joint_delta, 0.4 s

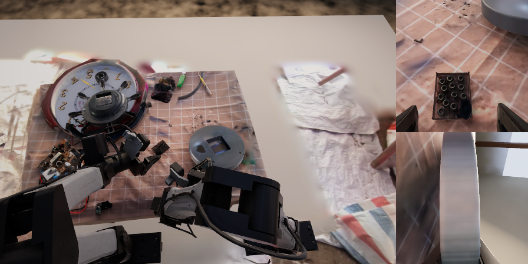R joints 73 118 57 -58 73 28, 228 -33 54, 88 -41 -25, 24 -8 97, 22. L joints 10 84 24 4 49 46, 292 154 44, 50 -67 -54, -79 -61 2, 67. Camera 0 -1 702, 47 -1 -88, -7 -100 -2

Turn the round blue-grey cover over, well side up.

R503487488527496484517 L492515500523496493499
